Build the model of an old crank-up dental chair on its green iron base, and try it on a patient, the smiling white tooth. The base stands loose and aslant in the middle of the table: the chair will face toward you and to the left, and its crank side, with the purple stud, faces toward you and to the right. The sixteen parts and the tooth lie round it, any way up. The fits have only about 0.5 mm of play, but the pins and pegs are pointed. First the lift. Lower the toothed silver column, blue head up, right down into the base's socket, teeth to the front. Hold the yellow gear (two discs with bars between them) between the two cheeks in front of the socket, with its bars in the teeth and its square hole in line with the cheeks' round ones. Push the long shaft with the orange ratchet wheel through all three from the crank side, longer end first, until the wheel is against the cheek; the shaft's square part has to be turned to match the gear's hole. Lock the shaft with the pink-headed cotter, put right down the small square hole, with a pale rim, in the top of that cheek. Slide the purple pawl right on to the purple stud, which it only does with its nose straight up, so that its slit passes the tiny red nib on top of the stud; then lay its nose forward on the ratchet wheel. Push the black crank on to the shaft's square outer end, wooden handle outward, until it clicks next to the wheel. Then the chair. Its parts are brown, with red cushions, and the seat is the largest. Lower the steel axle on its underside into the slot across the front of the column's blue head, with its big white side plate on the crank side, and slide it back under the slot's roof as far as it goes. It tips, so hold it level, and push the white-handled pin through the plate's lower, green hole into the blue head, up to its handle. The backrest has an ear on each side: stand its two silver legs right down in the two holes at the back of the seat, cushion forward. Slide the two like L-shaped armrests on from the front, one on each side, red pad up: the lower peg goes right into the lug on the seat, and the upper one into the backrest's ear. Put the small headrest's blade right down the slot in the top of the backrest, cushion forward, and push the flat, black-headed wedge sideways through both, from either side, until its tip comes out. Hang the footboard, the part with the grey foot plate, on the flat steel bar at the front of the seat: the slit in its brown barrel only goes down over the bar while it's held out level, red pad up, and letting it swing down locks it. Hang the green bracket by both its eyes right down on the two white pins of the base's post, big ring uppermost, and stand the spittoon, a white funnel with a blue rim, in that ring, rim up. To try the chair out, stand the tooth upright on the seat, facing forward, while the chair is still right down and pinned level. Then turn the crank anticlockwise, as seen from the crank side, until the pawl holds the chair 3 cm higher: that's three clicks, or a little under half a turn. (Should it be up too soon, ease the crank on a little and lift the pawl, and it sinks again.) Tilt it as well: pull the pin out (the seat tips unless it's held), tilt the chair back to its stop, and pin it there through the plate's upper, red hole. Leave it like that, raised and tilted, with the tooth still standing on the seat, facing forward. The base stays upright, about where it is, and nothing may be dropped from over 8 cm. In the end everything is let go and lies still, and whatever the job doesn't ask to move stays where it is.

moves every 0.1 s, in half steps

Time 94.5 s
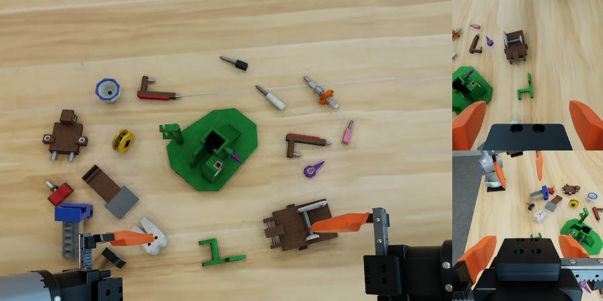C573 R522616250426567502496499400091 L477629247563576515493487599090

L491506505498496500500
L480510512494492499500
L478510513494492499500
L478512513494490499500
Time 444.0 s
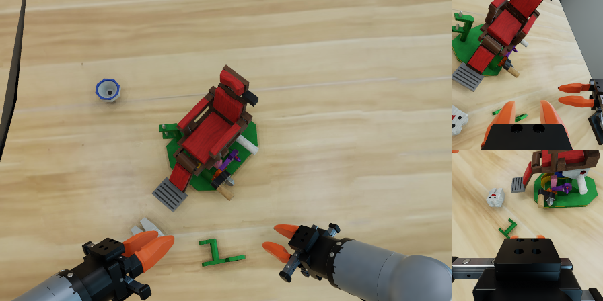C573 R516662264440574530442486419025 L478643261562556555424560526026

R491518495505484489500
R491518495504484486500
R487522490506474483500
R489516495503482488500
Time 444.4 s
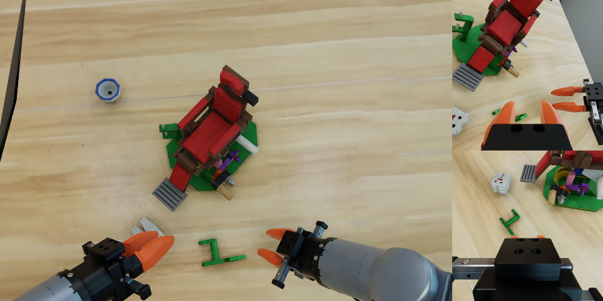C573 R514666262444579524454495411025 L478643261562556555424560526026

R491516495503484488500
R489522493504474482500
R491516495502482488500
R490514497501484490500
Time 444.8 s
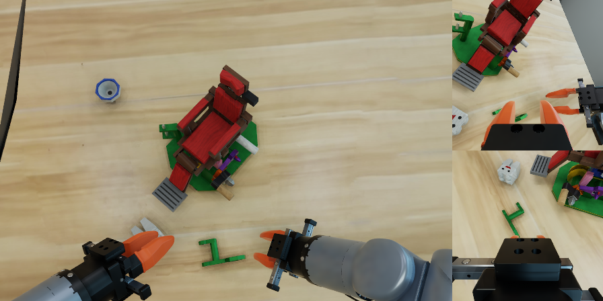C573 R512670261449584518468501405025 L478643261562556555424560526026

R491520493502476486500
R492516497500484488500
R492514497499484490500
R491514495500478488500
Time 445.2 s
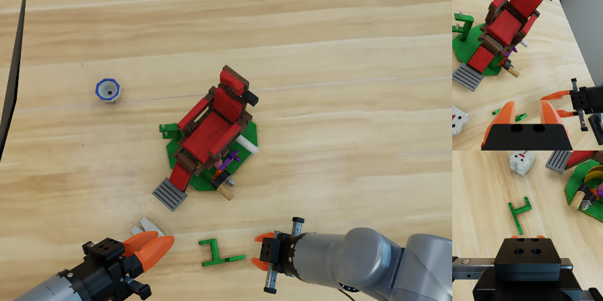C573 R510673259454588511483503401025 L478643261562556555424560526026

R492516497500480488500
R492514497499482490500
R494514497499484492500
R494514499499484492500
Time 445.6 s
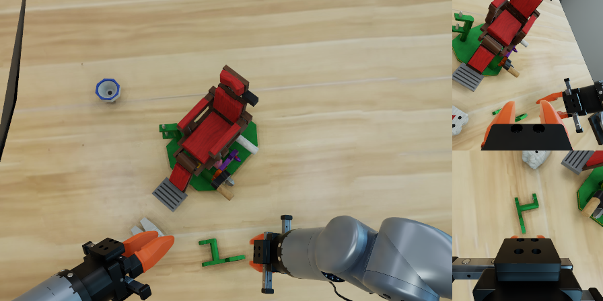C573 R509675258460591505497504400025 L478643261562556555424560526026

R494512497499486492500
R494510497499488494500
R494510497497488496500
R496510499497490496500
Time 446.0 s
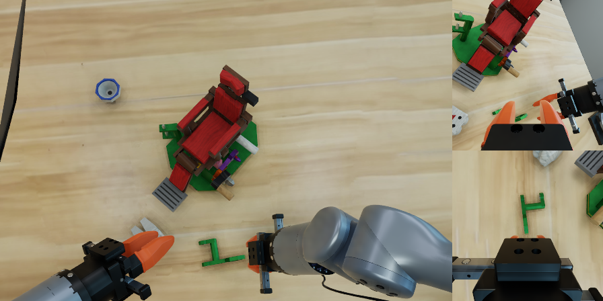C573 R508677258464593500507502400025 L478643261562556555424560526026

R496510501499490494500
R496510499499490494500
R496510498498492498500
R496510499500494498500
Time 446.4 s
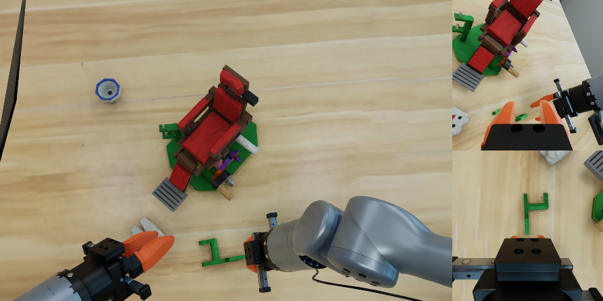C573 R508679257466594497514501401025 L478643261562556555424560526026

R498512500500496498500
R496512499498494498500
R496510498498494498500
R498508500
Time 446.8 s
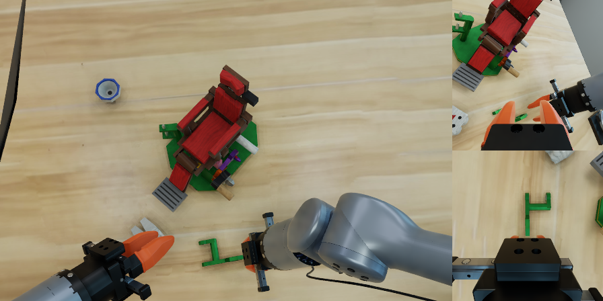C573 R507681257468594495517501402025 L478643261562556555424560526026

R498504500
hold
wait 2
R498508500
R496512498
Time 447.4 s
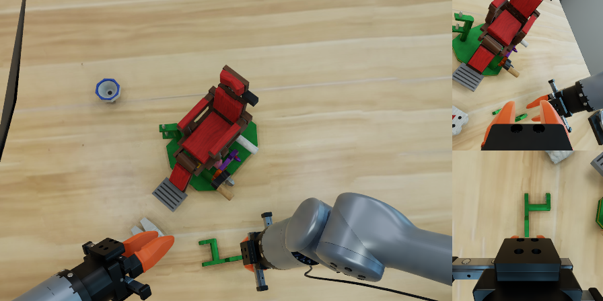C573 R507682257468594495517501402025 L478643261562556555424560526026

R498514498500500498500
R498514498
R498510498
R500508498
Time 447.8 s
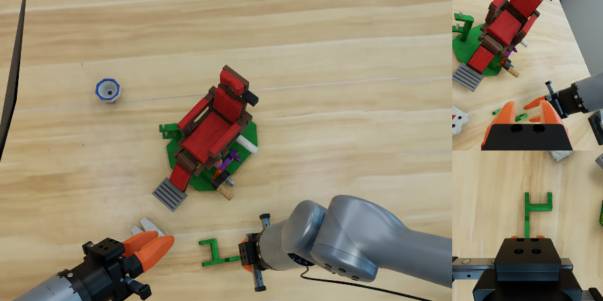C573 R506684257468595495518501402025 L478643261562556555424560526026

R498510498
R498512498
R500512498
R500510498
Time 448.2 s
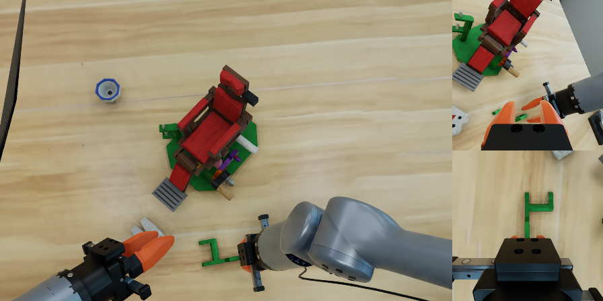C573 R506686257468595495518501402025 L478643261562556555424560526026

R500508498
R498508498
R498510498
R498512498
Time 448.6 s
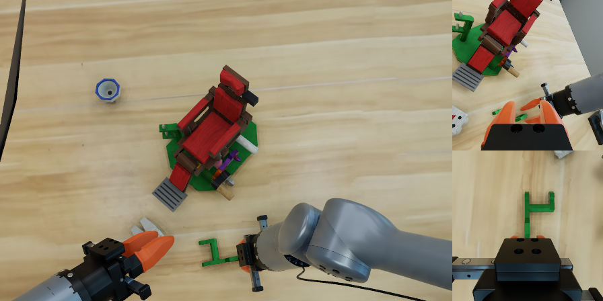C573 R506687257468595495518501402025 L478643261562556555424560526026

R500512498
R500510498
R500506500
R500504500498500498475
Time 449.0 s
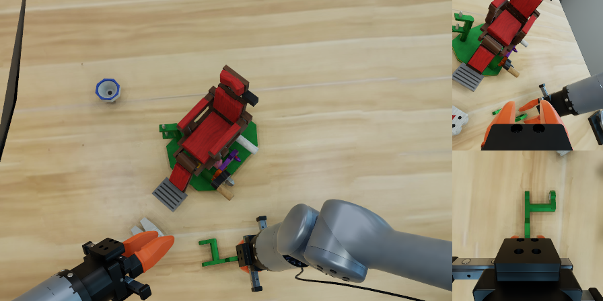C573 R506689257469595495518500402018 L478643261562556555424560526026

R500502500500500498475
R500500500500500500490
R500500500500500500494
R500500500500500500494
R500500500500500500494
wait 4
R500488500
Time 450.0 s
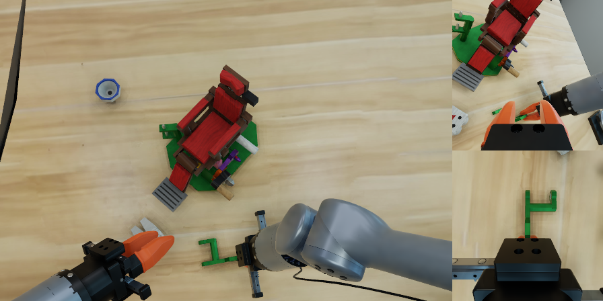C573 R506689257469595495518500402007 L478643261562556555424560526026

R500476500
R496468501
R496480501
R494484501505510509494
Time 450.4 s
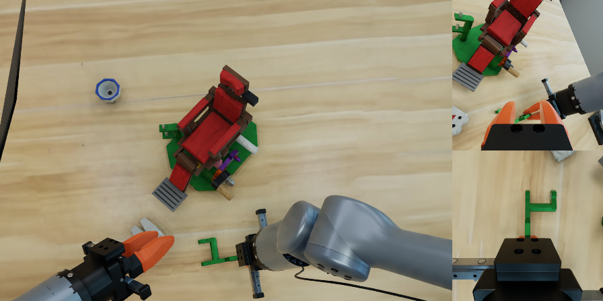C573 R505685257468595496516501401007 L478643261562556555424560526026

R494482499508520515494
R495480495507522521494
R492480497507524523494
R492480497507524523494
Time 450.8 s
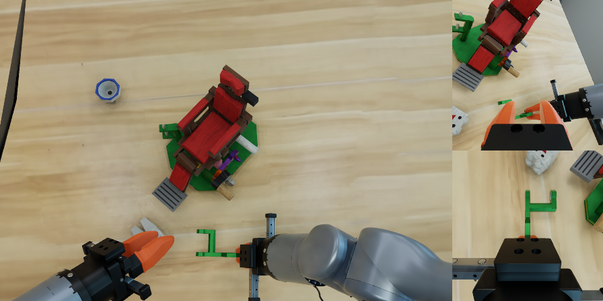C573 R503681258454588508497508400007 L478643261562556555424560526026

R491480495507522525494
R491480493505522525494
R489480493503522527494
R487480494501522526494
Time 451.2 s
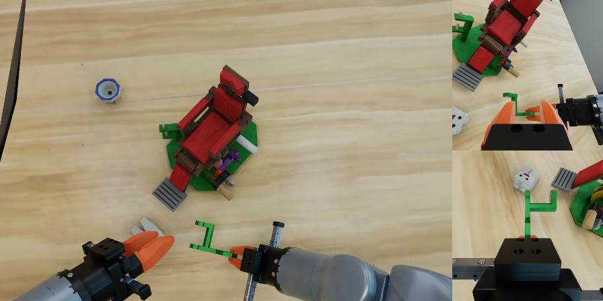C573 R500676258440577521477508403007 L478643261562556555424560526026

R487480494499524524494
R485478494497524524494
R483478492497522524494
R491488493498512514494
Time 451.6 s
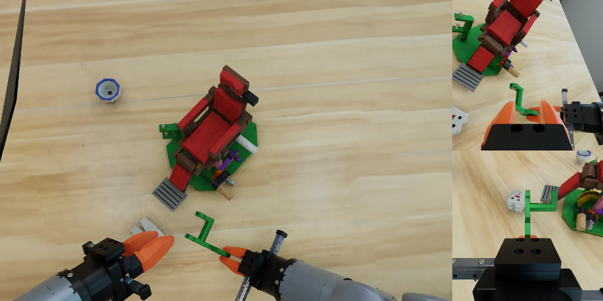C573 R497671258432566531459501409007 L478643261562556555424560526026

R491490491494510513494
R484480498492520519494
R488488497494514513494
R487488494494512513494
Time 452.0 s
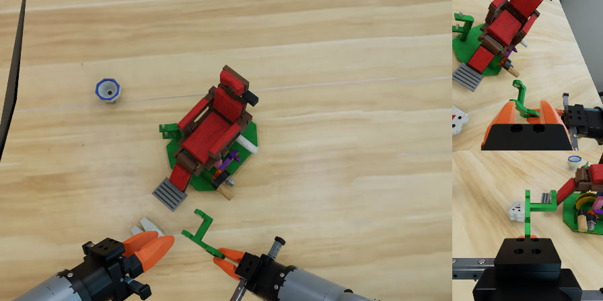C573 R495668257428560536450491414007 L478643261562556555424560526026

R484484496492518517494
R487486494492514513494
R487488494493514511494
R480480495490518517494
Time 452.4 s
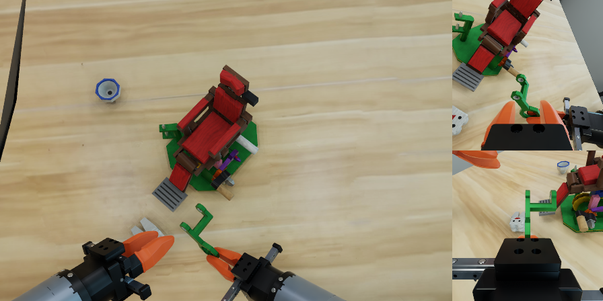C573 R492665257427554542440480422007 L478643261562556555424560526026

R481484494492514513494
R482484496492514513494
R480480495488520517494
R485486494490514513494
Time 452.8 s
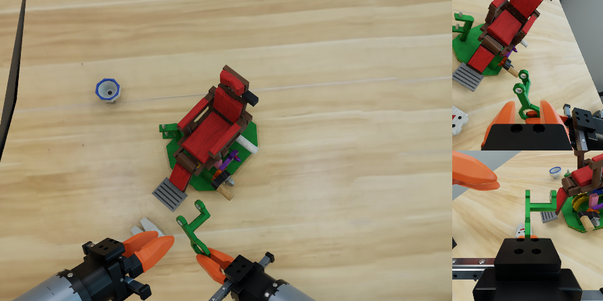C573 R489661257427549548434467433007 L478643261562556555424560526026

R483486494492514513494
R480482497490522519494
R483488492492514513494
R485488494492514513494
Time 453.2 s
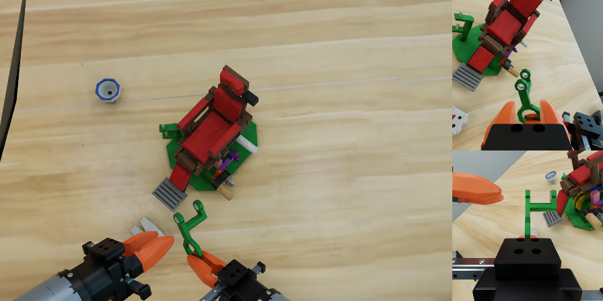C573 R486658257429545554430456444007 L478643261562556555424560526026

R482482498489522521494
R479484493489522523494
R481486494491520525494
R482488496491518525494
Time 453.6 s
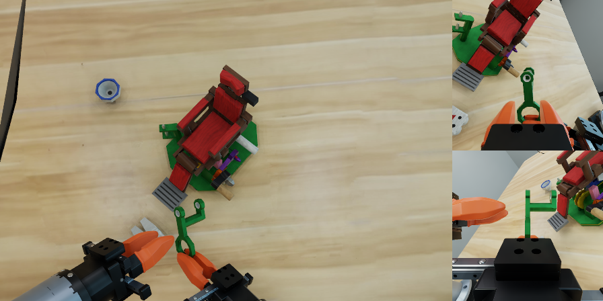C573 R482654257432537563431439461007 L478643261562556555424560526026

R485492494491516521494
R482490496494512515494
R482490496497508512494
R490494497497504506494
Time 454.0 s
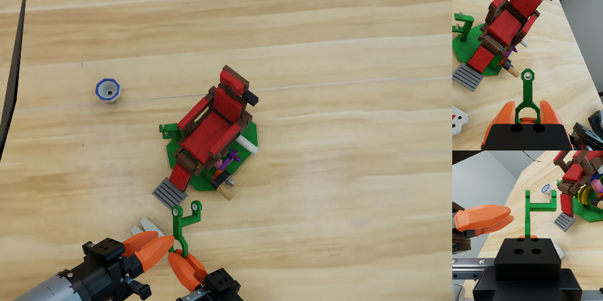C573 R479652257433532567435431469007 L478643261562556555424560526026

R494500497
hold
hold
hold
L503504504
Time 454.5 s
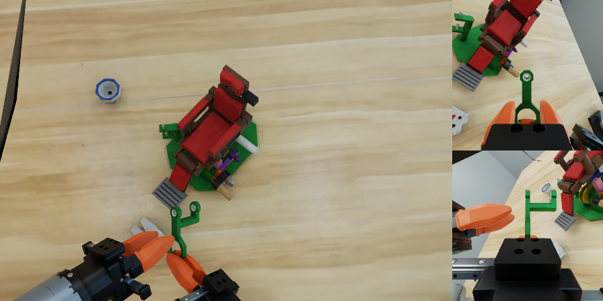C573 R479652257433532567435430469007 L478643261563555555424560526026

L507508509
L507512509498502500500
L505512507
L501508506
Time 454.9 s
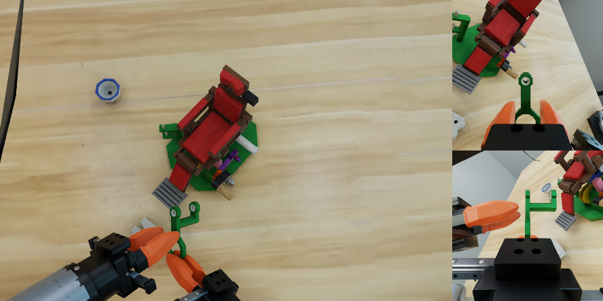C573 R479652256433532567435430469007 L479644262563555554425560526026

L503508504
L505508507
L505510507
L505510507
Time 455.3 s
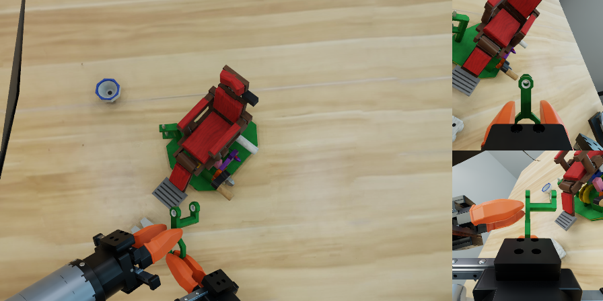C573 R479652256433532567435430469007 L481645263563555554425561526026

L505510505
L503508504
L503508504
L505508505
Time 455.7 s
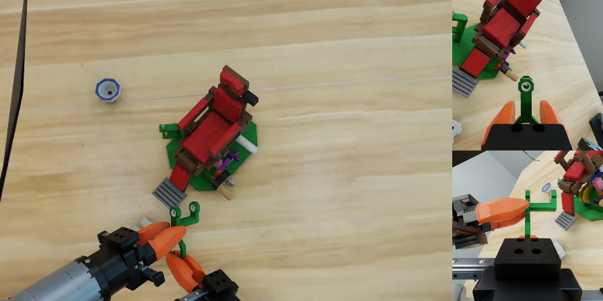C573 R479652256433532567435430469007 L482647264563555554425561526026

L505508505
L505508505
L505508505
L503508504
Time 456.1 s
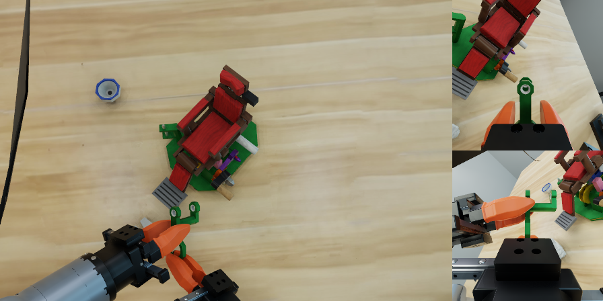C573 R479652256433532567435430469007 L483648265563555554425560526026

L502506502500500500474
L500504502500500500474
L500502500500502500488
L502500500500502500489
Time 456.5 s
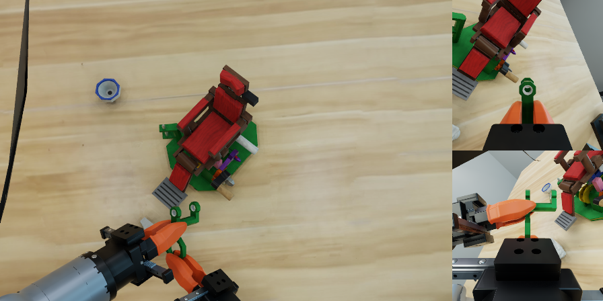C573 R479652257433532567435430469007 L483648266564555554425560527012

L502500500500500500489
hold
hold
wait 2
R500500500500500500514
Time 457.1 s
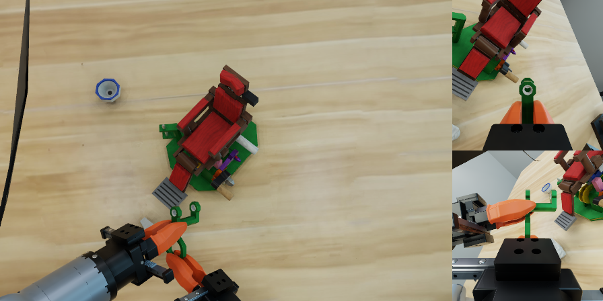C573 R479652257433532567435430469008 L483648266563555554425560527012

R500500502500500500513
R509498493500500500509
R518494486
R519492480
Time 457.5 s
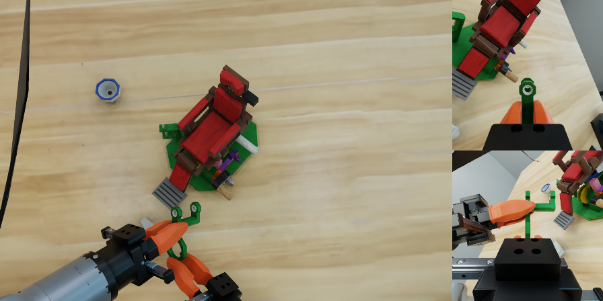C573 R481651255433532567435430469018 L483648265564555554425560527012

R518492482
R522492485
R524490485
R518492488502498498500
